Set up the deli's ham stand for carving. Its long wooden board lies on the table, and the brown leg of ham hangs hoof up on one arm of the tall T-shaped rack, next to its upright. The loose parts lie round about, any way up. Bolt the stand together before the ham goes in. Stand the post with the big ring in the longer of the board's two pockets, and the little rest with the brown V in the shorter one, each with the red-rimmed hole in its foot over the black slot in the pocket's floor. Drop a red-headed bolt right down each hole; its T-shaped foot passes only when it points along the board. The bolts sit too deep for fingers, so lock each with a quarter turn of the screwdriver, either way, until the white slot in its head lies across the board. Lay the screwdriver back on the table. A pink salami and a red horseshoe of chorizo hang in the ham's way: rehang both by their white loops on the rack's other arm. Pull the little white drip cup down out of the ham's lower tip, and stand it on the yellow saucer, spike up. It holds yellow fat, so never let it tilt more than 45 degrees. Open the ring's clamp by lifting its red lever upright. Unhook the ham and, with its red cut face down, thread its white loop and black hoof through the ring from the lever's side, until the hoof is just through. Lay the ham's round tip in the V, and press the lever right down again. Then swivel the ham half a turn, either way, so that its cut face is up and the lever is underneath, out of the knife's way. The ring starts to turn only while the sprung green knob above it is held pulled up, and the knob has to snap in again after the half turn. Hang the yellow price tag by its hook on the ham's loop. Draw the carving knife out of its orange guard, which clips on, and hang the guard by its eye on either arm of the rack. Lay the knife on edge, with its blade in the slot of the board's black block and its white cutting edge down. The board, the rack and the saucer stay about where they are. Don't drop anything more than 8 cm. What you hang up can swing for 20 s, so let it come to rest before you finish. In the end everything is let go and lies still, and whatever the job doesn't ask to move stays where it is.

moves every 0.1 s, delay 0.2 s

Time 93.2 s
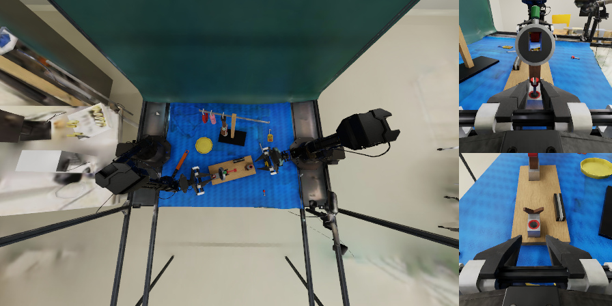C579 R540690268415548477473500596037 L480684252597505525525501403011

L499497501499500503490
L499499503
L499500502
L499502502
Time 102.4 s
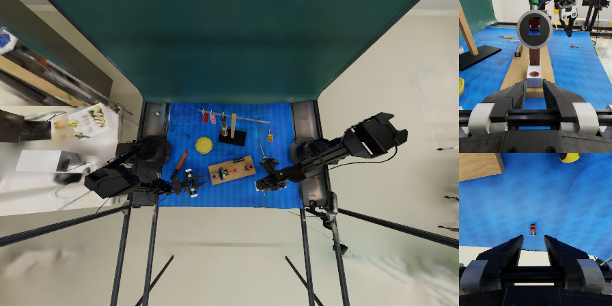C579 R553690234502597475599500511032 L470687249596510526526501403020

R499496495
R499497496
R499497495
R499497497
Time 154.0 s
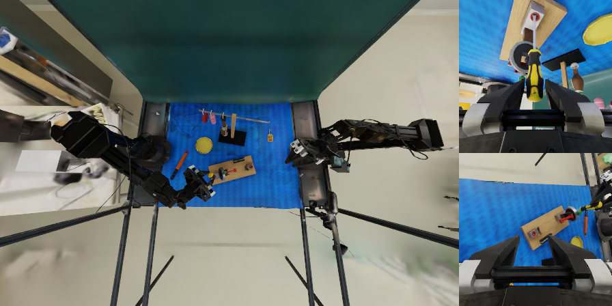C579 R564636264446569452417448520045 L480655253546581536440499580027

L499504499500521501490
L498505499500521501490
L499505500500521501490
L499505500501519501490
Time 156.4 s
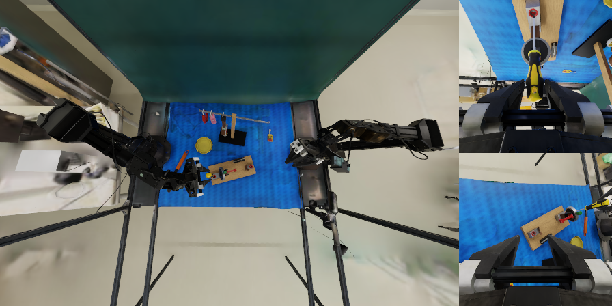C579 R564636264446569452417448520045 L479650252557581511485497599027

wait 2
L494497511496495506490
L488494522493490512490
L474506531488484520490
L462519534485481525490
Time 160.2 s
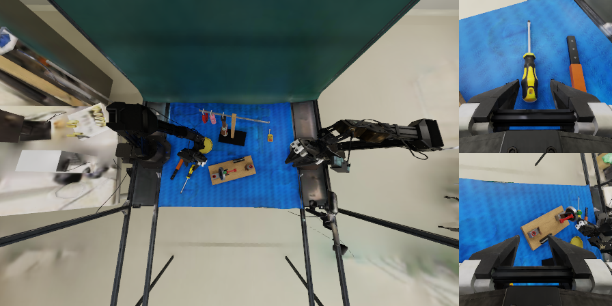C579 R564636264446569452417448520045 L442695265464560428410498544044

L509492508501500497500
L507496503501500497500
L507497502
L507497502
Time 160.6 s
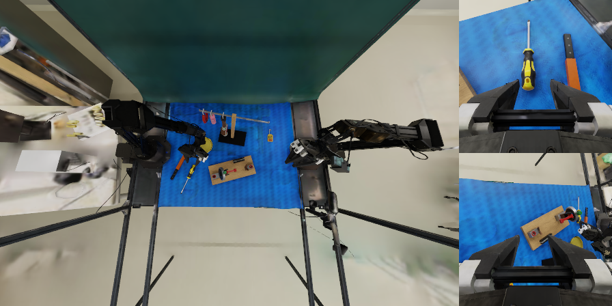C579 R564636264446569452417448520045 L444693268464560428410498544044

L507497502
L505498501
L503498501
L502499501
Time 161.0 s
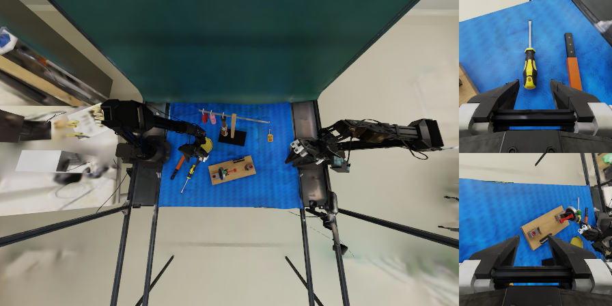C579 R564636264446569452417448520045 L445692268465561429410500544044

hold
hold
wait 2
L501494490504496502486
L502488480508492504486
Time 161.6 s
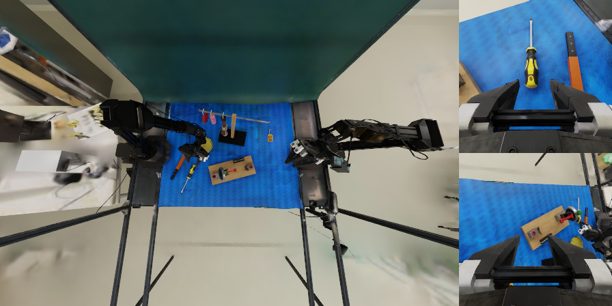C579 R564636264446569452417448520045 L445692268465561429410500544044

L503486465513484504491
L503487455517477504500
L507495461517471501500
L510502471516468498500
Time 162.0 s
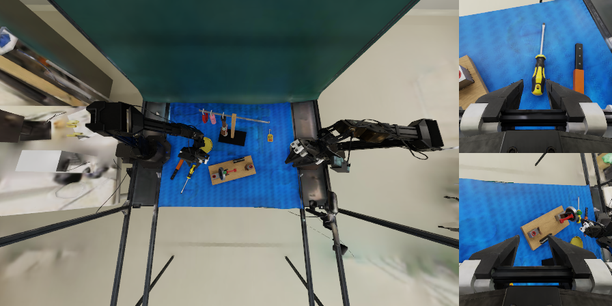C579 R564636264446569452417448520045 L448687260477571433403489523030

L515508487514466495500
L518511496512465494500
L520512505511465492500
L521511512510465491500
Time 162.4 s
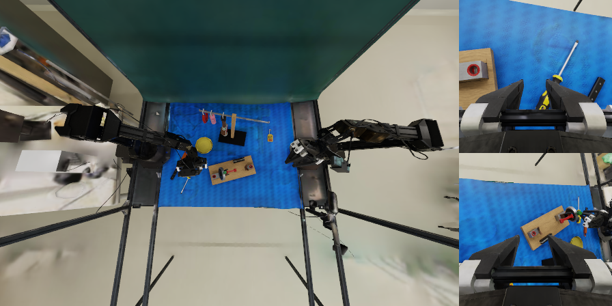C579 R564636264446569452417448520045 L454688253506582444403493479030

L521508520509465489500
L521506526509465488500
L520502533508465487500
L519498536508466485500
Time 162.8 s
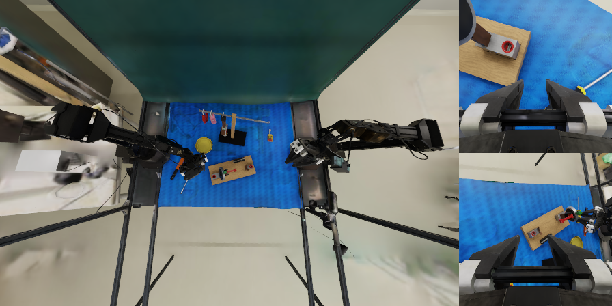C579 R564636264446569452417448520045 L463689260539585463422508438030

L515494541508467484500
L513489543508468482500
L509483545507467481500
L507480547507467481500
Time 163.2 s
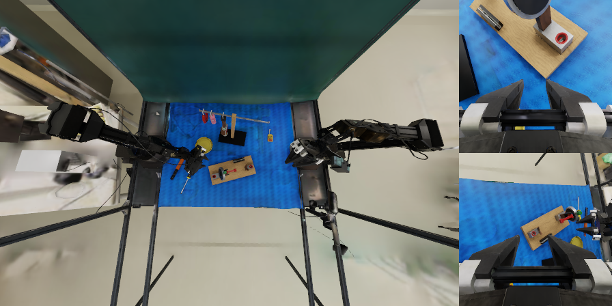C579 R564636264446569452417448520045 L470686274565575492459526413030

L503474546506469479500
L500469546505470477500
L496463542504472474500
L493460540504474473500
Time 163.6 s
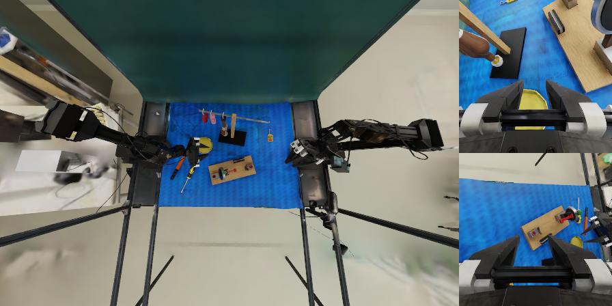C579 R564636264446569452417448520045 L473676291579556525505535406030

L490455535503476472500
L488453531502477471500
L485451524501479469500
L484451519500481468500
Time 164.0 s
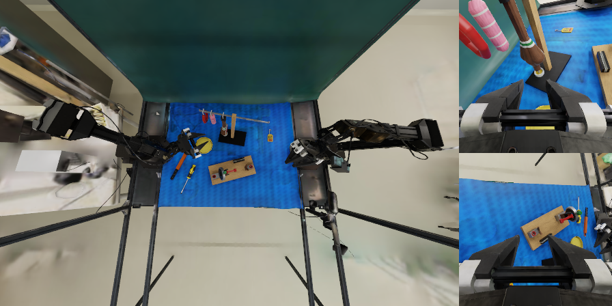C579 R564636264446569452417448520045 L470660305581527552547525415030

L486462512499487475500
L490473506500492483500
L495486501501496491500
L500494498502499497500
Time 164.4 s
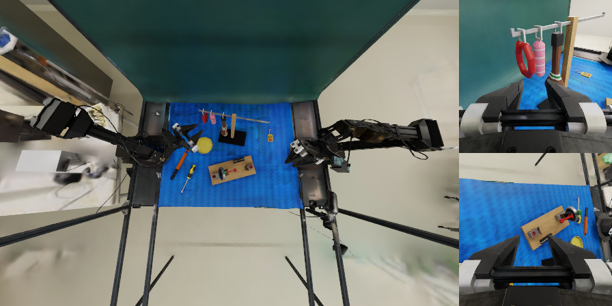C579 R564636264446569452417448520045 L465646311574504567567503426030

L502497496
L503498496
L503499496503501500500
L503499496503501500500
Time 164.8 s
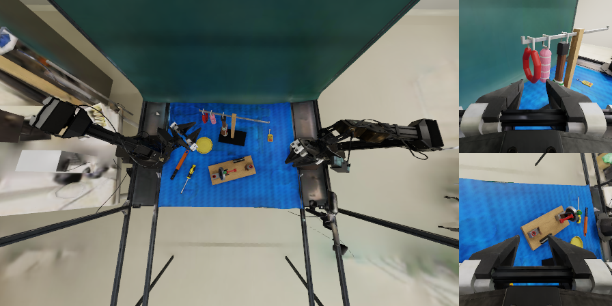C579 R564636264446569452417448520045 L464644312572502569569500428030

L503499496
L502499497
hold
hold
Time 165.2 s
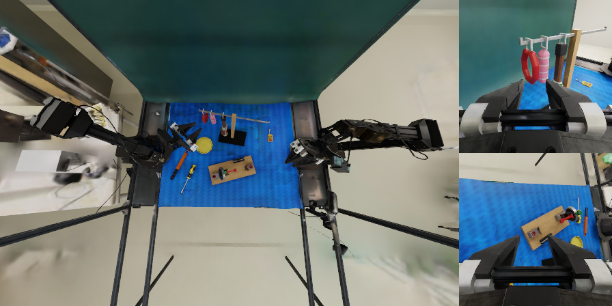C579 R564636264446569452417448520045 L464644311573500568568502427030

hold
hold
L507500506
L512500511
L511501514
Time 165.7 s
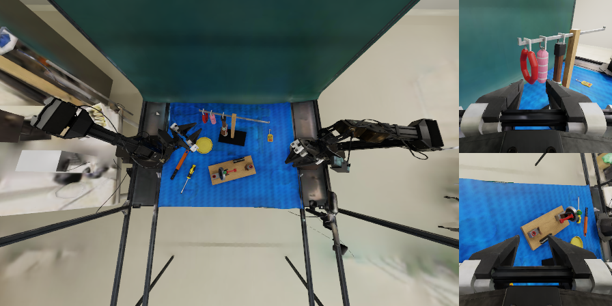C579 R564636264446569452417448520045 L465644310574500567567503426030

L510500514
L509500511
L508499510499500499500
L506500510
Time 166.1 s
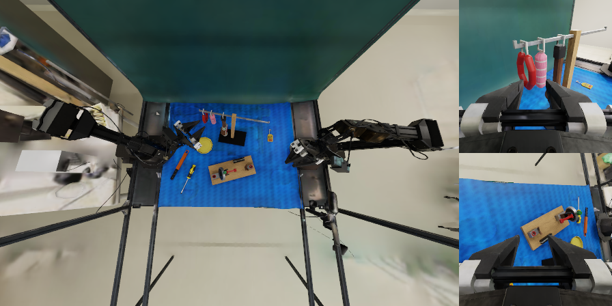C579 R564636264446569452417448520045 L469644314574500567567503426030

L506500509
L505500509
L505500508
L504500508
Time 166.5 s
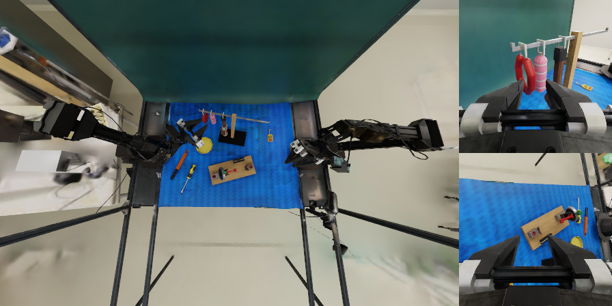C579 R564636264446569452417448520045 L472644316574500567567502426030

L503499506
L500500505
L499499504
L499500503
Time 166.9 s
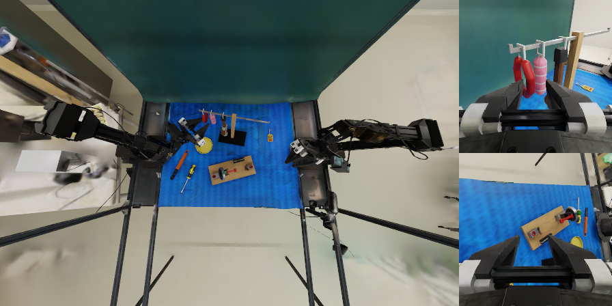C579 R564636264446569452417448520045 L473644317574500567567502426030

L499499504
L499500504
L499499503
L500499502
L499500501500499499470
L499500501500499499470
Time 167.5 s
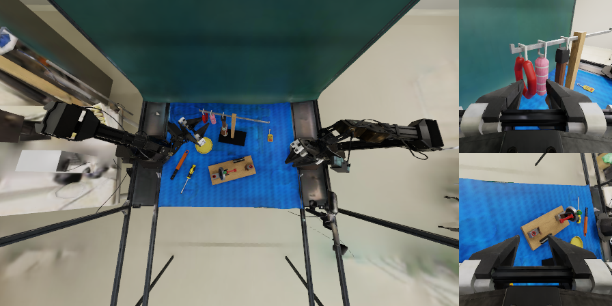C579 R564636264446569452417448520045 L473644318574500567567502426030

L500500500500500500483
L500500500500500500489
L500500500500500500489
L500500500500500500489
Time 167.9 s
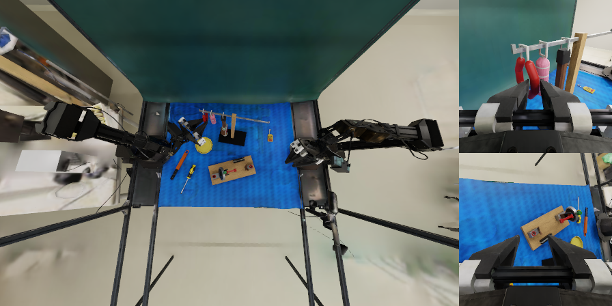C579 R564636264446569452417448520045 L473644318574499568568501426011

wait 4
L500497500501503500490
L499494500501505501490
L498493500501507501490
L496495500501508502490
L497498500501505502490
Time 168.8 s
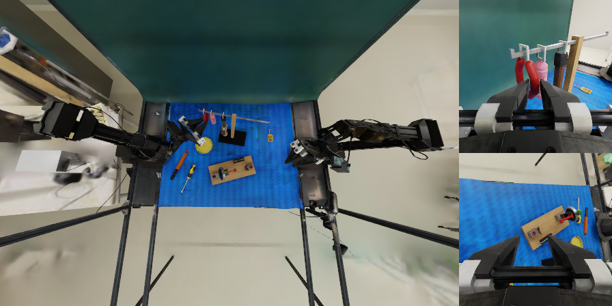C579 R564636264446569452417448520045 L474642318577499564564501423011

L497501500501502502490
L494503500
L490503501
L488503501
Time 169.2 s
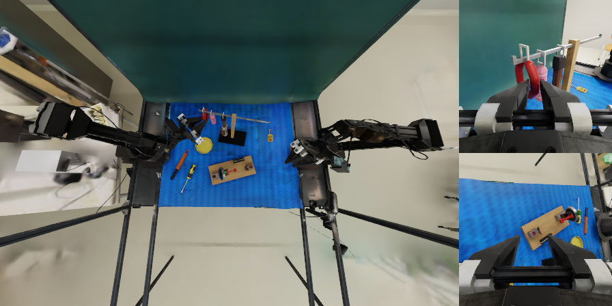C579 R564636264446569452417448520045 L473640318579499561561502421011

L487503502
L487504503
L487504503
L481503504
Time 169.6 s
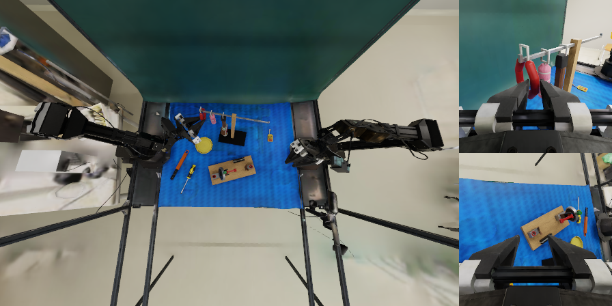C579 R564636264446569452417448520045 L470640318579499561561501421011

L476501504501500500490
L475479504502499492490
L477458502502498485490
L483443501502498481490
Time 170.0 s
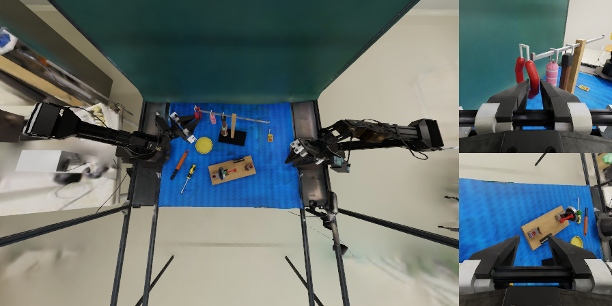C579 R564636264446569452417448520045 L463637320579495561561499421011

L490438499501498480490
L520447491500500487490
L545460486500502495490
L563477479500504503490
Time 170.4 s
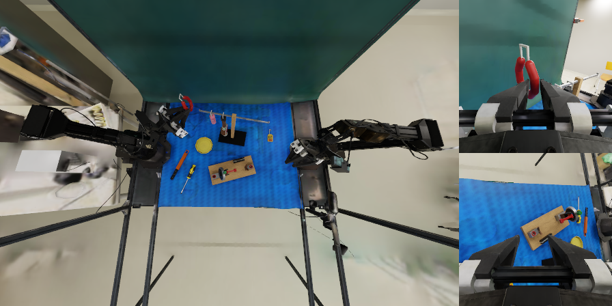C579 R564636264446569452417448520045 L460617321573477564563486423011

L569486477500504506490
L571494473500505507490
L570499472500505506490
L570504470500505506490
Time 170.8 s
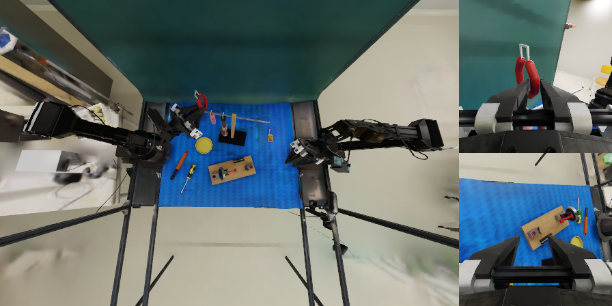C579 R564636264446569452417448520045 L482610314576481562561489421011

L568506469501505506490
L566510467500505506490
L565513465500505506490
L563519465500505505490
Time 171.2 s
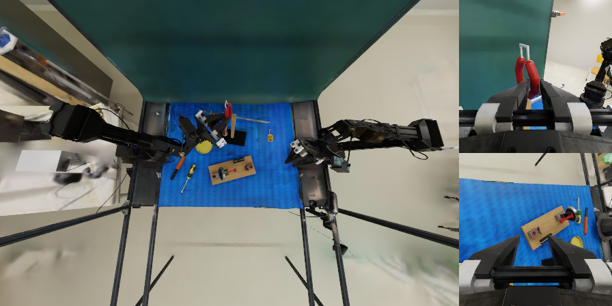C579 R564636264446569452417448520045 L506613305580487558558494419011

L561521465501505505490
L558526469501504505490
L556530472500504505490
L552535486500502505490
